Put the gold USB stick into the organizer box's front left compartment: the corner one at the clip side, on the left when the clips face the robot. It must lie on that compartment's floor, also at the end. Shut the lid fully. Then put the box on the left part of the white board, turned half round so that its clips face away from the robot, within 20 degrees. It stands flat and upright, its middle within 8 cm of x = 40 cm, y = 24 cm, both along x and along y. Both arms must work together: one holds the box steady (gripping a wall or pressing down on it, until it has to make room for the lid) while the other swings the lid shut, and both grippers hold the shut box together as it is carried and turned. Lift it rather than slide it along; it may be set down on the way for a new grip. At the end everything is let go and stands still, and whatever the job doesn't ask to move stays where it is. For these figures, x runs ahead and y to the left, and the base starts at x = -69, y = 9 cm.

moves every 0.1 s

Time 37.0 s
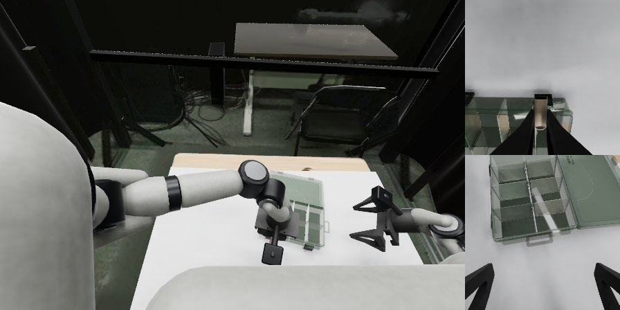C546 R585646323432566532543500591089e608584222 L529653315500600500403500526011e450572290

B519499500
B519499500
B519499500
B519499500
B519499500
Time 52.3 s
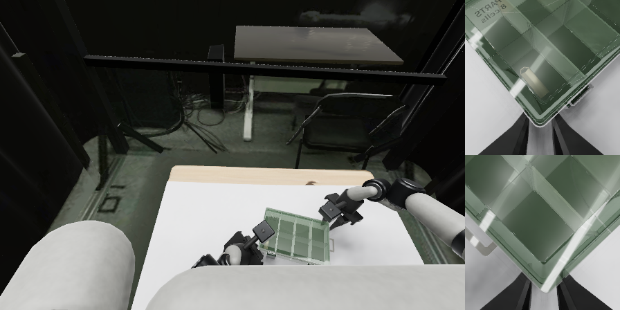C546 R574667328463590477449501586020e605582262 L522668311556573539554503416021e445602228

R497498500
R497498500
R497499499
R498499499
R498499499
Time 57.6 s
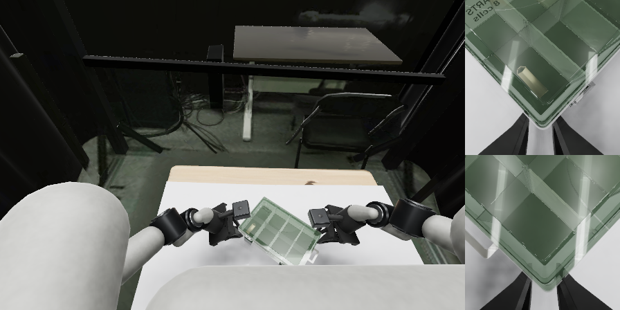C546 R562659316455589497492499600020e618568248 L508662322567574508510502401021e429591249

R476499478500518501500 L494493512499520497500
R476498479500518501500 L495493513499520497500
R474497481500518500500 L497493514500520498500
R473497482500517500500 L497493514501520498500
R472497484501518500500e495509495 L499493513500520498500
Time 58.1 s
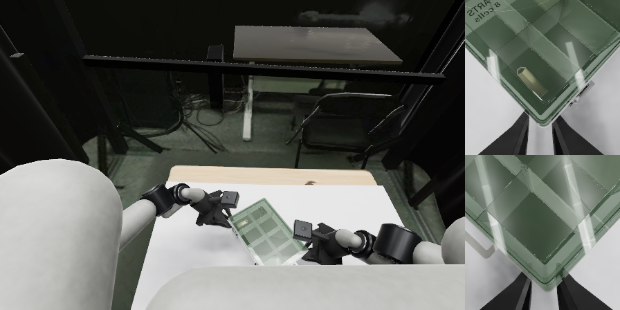C546 R549660304457589513529501596020e617571241 L500661329565573482473500404021e433588263

R470497485501518501500e492513495 L499494513500521498500
R471494490502518500500 L501494513500520498500
R473493498504518499500 L500495512500520499500
R469499491502518501500 L500501509501520501500
R469504493502518501500e472533483 L502505507503520503500e527486535
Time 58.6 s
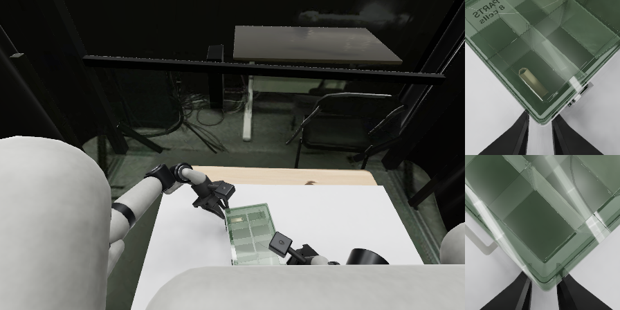C546 R533661294463589525558502581021e610583234 L497661335555574461442500419021e443586277

R482511499502511500500e481520495 L504513504506512508500e513487521
R496517508502504499500 L506518501509505511500
R509514515504501497500 L506516500507500508500
R505508511504500499500 L501514495503500505500
R506502508503500499500 L498510495
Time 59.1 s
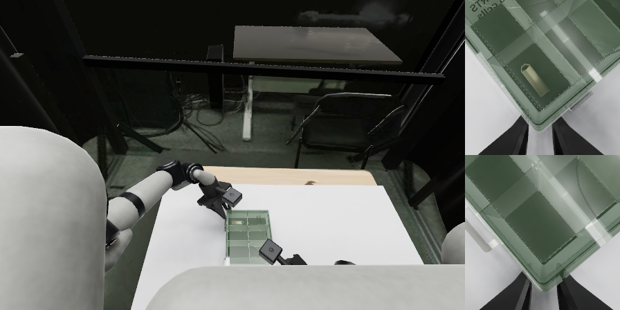C546 R529667292463589528564503577021e604588232 L498666338542584467436502423021e445583282

R510501505 L497508496
R514501500502500498514 L495506500499500501513
R516501498502499498514e513486504 L491506503499500501513
R520501492501499498512e516481505 L486501509500500501512e505492511
R523500488500499497505 L482497515500499501505e505488514
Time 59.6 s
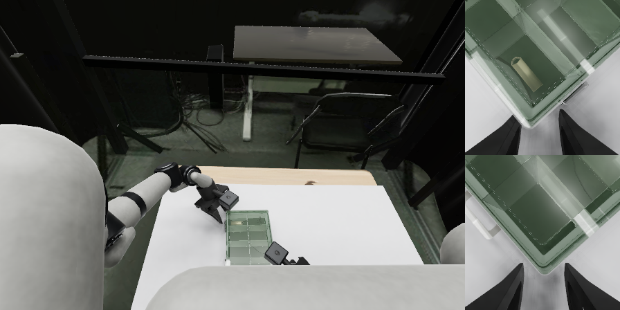C546 R533666291462588530564502577037e608583233 L495669338542584465435500424036e445582282

R528486498498489493500 L478478512503489505500
R525473502495479490500 L478463504506479507500
R519476525498473491500 L479470480504472507500e434473457
R513486544502472494500e507474546 L477489463500470506500
R509493549502473496500e501480546 L488503447497471504500
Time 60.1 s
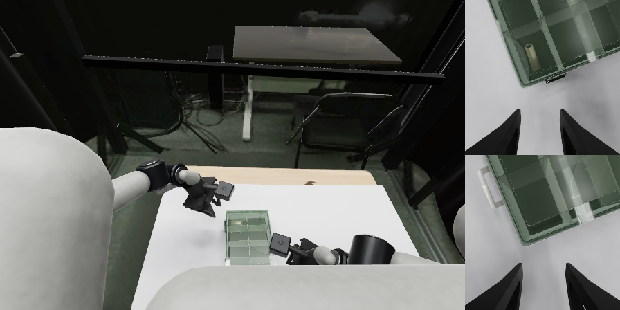C546 R537658296461592509530503595038e615572247 L490656333545588488469503405037e425571270

R508491555503473496500 L496501447497471502500
R507491557504472496500 L496497454499471500500
R504494549502472497500 L494499456499472500500
R505498547501473497500 L494505452498472498500
R505500547501474497500 L498505452498472496500
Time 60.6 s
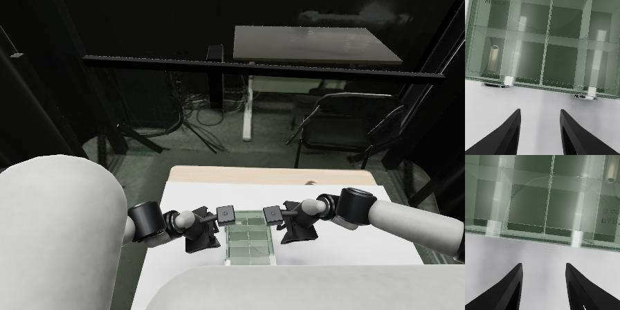C546 R535656319461592491480501598038e609570265 L492654311551585513519503402037e414565254

R505500549502474498500 L496507453499472496500
R505500550502474498500 L497509453500473495500
R503503546501474498500 L499510453501474494500
R502505544501474498500 L501509454502474493500e500501481
R496510532498477501500 L507515467504476493500e506516481
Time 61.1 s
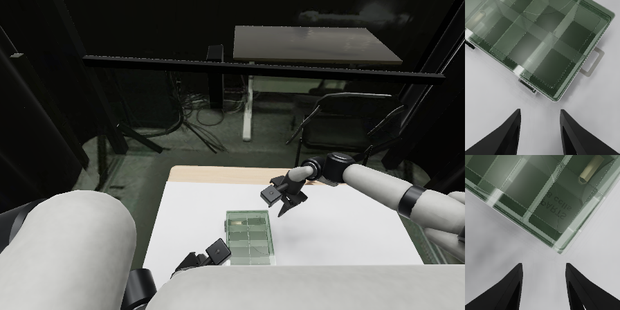C546 R534659339468591476437498578038e594575281 L493657291549577541563501422037e412565242

R491516521495480504500 L509522480505479493500
R491515509495486503500 L509519492505486495500
R494511502496492501500 L509513495503491497500
R501504501498496499500 L503507497502496499500
R508503502 L503501496
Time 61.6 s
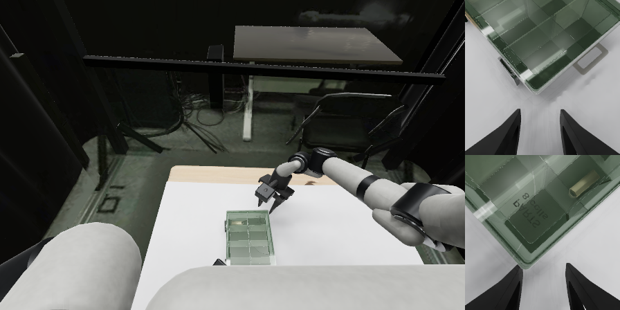C546 R528664343467588465424497564038e578578290 L497664286545571553577500436037e417576231

R512501502500501497500
R512502502500501497500 L499499502
R512502501500501497500 L499499502
R511502501500501497500 L499499502
R510502500
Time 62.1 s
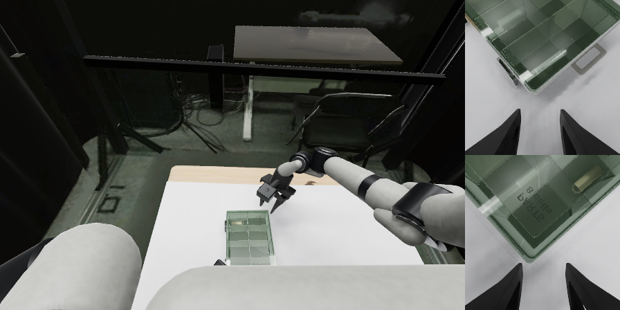C546 R529664343468588465424498564038e578578290 L497664286545571554576500435037e417576231

R506501501
R502500501
hold
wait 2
R502503496499502500500 L499504504500502501500
R502506493499504500500 L499508508500503501500
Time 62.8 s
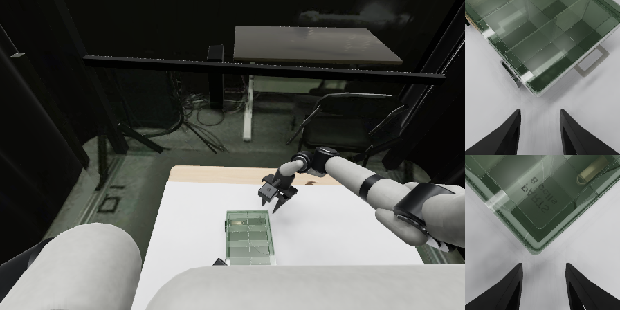C546 R531664343470589466425500566038e579578290 L496664288546571554576501435037e418577231

R500507489500504500500 L501512511499505500500
R496509486500504500500 L502513512499505500500
R493506488500503501495 L505508511499503500495
R492502492500501502495 L507505508499501500495e508512492
R493500496500500502485 L506502504499500500485e507509490
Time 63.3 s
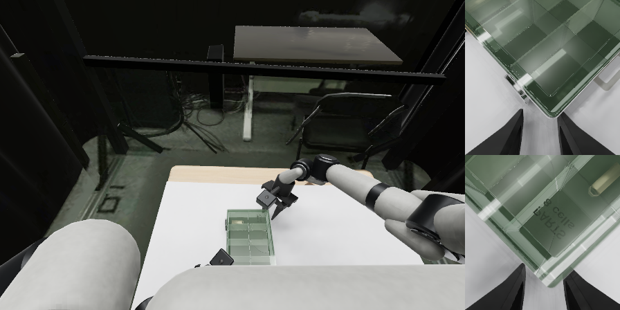C546 R530667339469589467427501569029e583580286 L497668294547571552573502431030e420581231

R495499497500501501488 L505501498499500500488
R495498496500500501494 L506499498499501499494
R494498495 L505497500
R493494495 L505492500
R494490495 L505488501e499498496
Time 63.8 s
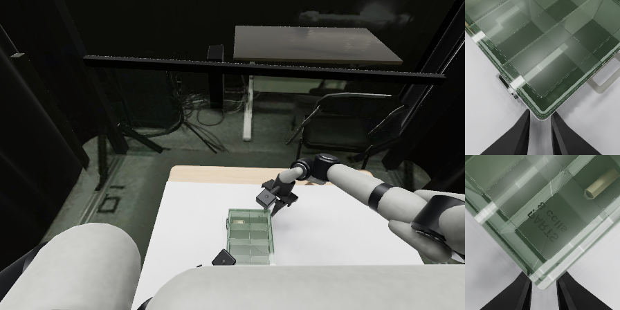C546 R530665339469589468428501570020e585579286 L498667294546572551572502431020e420581230

R494486496 L504484502e497496496
R495485495 L504483501
R495488494 L503485500
R496491495e506491502 L501488501
R496495495e503493502 L501493502
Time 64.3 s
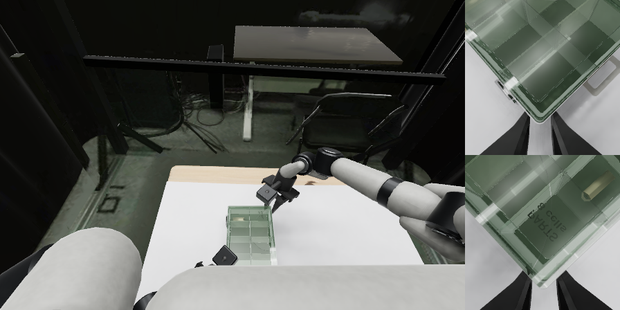C546 R530659338470589467428501569020e588576285 L499661293548572550572501430020e418579229

R496498497 L502495503
R495500497 L502497503
R495500497 L502497503
R495500497 L502496503
R495500497 L502496503
R496500497 L501497503
R497501497 L502497503
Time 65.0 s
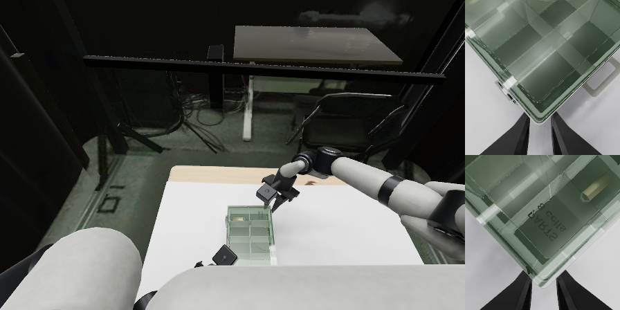C546 R530659338469589467428500569020e589576286 L499661293547572550572501431020e418578230

R497501497 L502497502
R497501497 L502497502
R497500497 L502497502
R498500497 L501497502
R498500497 L501497502
R497500498 L501497502
R497500498 L501497502
R498500498 L501497502
R497500498 L501497502
R497500498 L501497503
R497500495500501501500 L500497505501501499500
R496500494500503500500 L499497506501503499500
R497501490499506501500 L493498508501507500500
R497502488499509501500 L488498510501511500500
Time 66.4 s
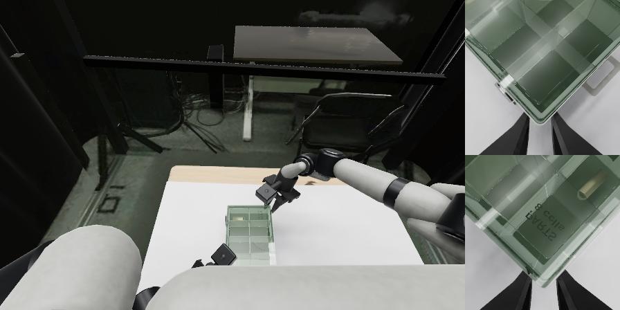C546 R530658338466590471434500575020e592575283 L497661294550573546568500426020e417576232

R499502484499513501500 L481497515501515500500
R499501482499516501500 L478497516501518499500
R498501480498517501500 L476496518502519499500
R496502478498517501500 L477496518502520499500
R495501477499518501500 L479497519502520499500
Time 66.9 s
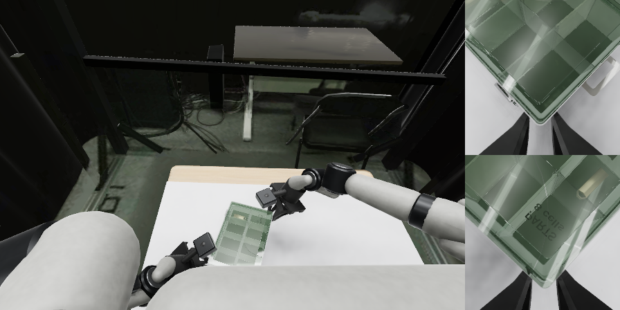C546 R531658333460590482458500591020e600574276 L488661299562573530545499411021e412567240

R494501476499518502500 L479497520502521500500
R492500476499518502500 L482496519502520500500e500495514
R491500477499518501500 L484496520501520499500e502500513
R488498478499518501500 L487497519500521499500
R487497479499518502500 L489498517500521498500
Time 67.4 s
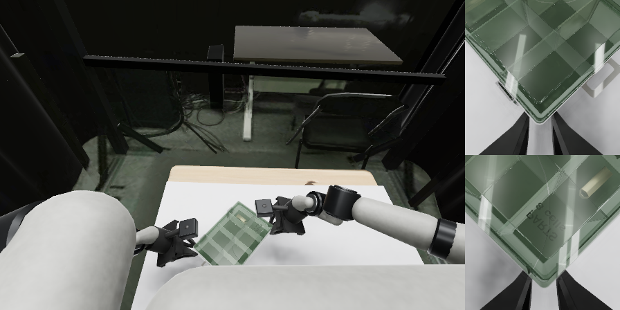C546 R529660322456590499496500600020e606575266 L476661310568573505507500400021e412567247

R485496479500517503500 L491497517501520498500
R484496480500518502500 L492498516500520498500
R483496480500518502500 L494499517500520498500
R481495482501518502500 L495499517500520499500
R480495484501519502500 L497499516499519499500
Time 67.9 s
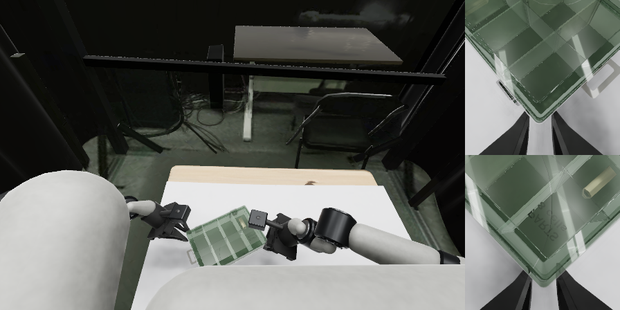C546 R525660311459590513530500595020e604583256 L470660319566573481472500404021e419576255

R479495485501519503500 L497499516499520499500
R477494486501519503500 L499500515499520499500
R477495487501519502500 L500501515499520499500
R476497488501520502500e470528472 L501505513500520501500
R475500490502520502500e465528468 L503507513501520502500e534495547
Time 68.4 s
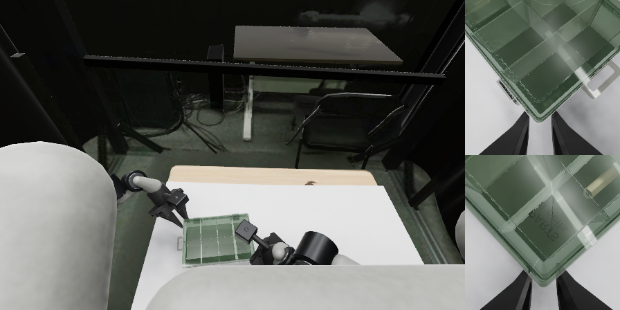C546 R515661301465590526561500580020e594596242 L467661328554574461441501420021e431582271

R484509497502513502500 L505516506505513507500e517491528
R491517503502506502500 L506522500508506511500
R500513511503502500500 L504522493506501508500
R501505513503501500500 L497522485501500506500
R503501509e497502495 L495518485498500503500
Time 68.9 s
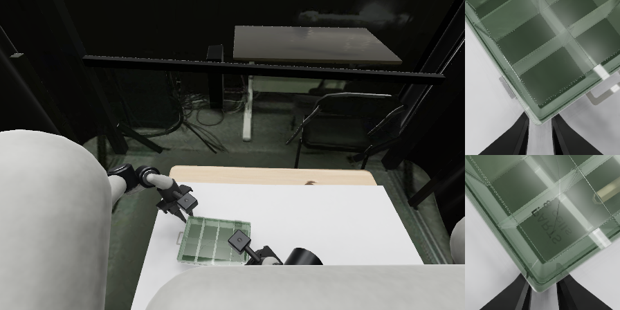C546 R511667298466590528567502574021e587601236 L468665333541585467434503425021e434579277

R506499507e499500492 L495514488496500501500e504498505
R509497504503501500514 L492513492496500501513e508497510
R511498499502501500514 L488509496497500501513
R518499495501501499512 L484505503498499502512
R522499493501500498505 L478501508498499502506
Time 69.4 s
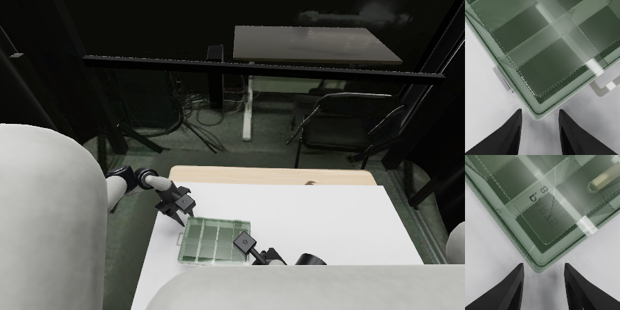C546 R515666296464589530567502574036e589600231 L465668335542584466434503425036e436577280

R531490502501504498500 L472487500499497505500
R540482513501509498500 L470475490501494506500
R537480519501514496534 L463473488502487507533e448459471
R528483517499516496534 L457479489500481509533e457458474
R515488511499513498519 L472488490499486507520
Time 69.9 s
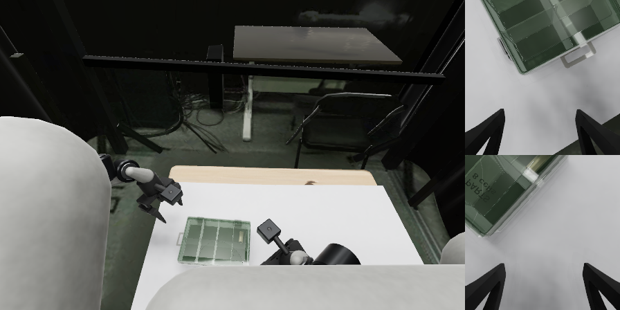C546 R527659300472590534579502562069e591598225 L457656334541588476445503417067e423565274

R512491511500509498500 L483493492499491504500
R510496507500505498500 L488500492498495503500
R509498507501502498500 L490504492498497502500
R508499506 L490505493498498502500
R508499506502500498500 L492505493498498502500
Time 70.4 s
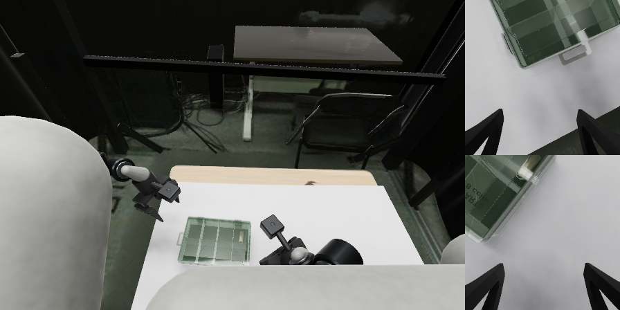C546 R528657301474590534583503555070e589600224 L455653334541589479450503414070e420560272

R508499506502500498500 L492506493498498502500
R507499507502501497500 L491506493498498502500
R505499506 L493505495
R503499503 L496503496
L498503497
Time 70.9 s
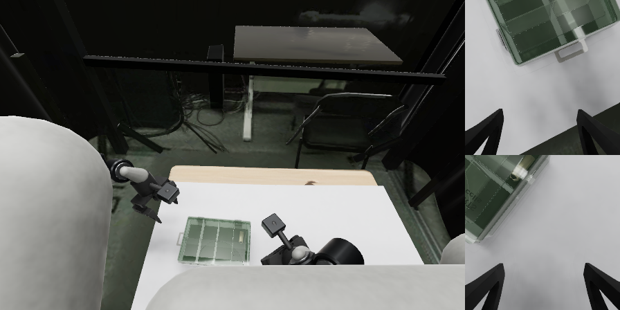C546 R530657302475590536583501555070e589600224 L454653333540589479451502413070e420560272

L498502498
hold
hold
hold
hold
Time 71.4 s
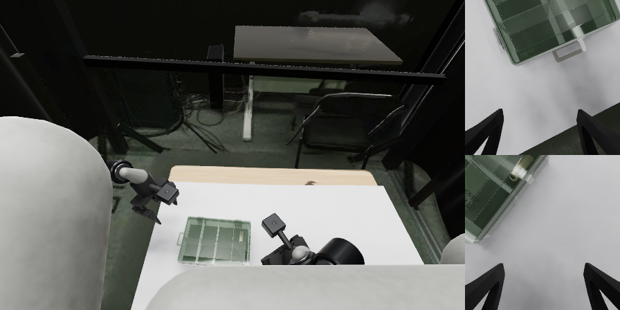C546 R530657302475590536584501555070e589600224 L454654333540589479451501413070e419560271

hold
hold
hold
hold
hold
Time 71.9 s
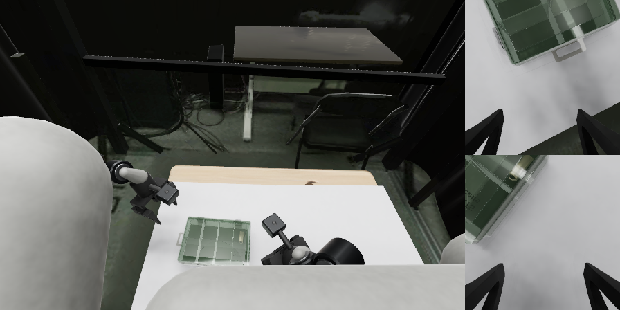C546 R530657302475590536584501555070e589600224 L453654333539589479451501413070e419560271

hold
hold
hold
hold
hold
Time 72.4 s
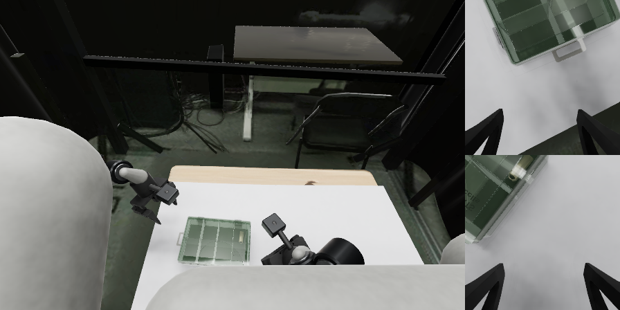C546 R530657302475590536584501555070e589600224 L453654333539589479451501413070e419560271

done
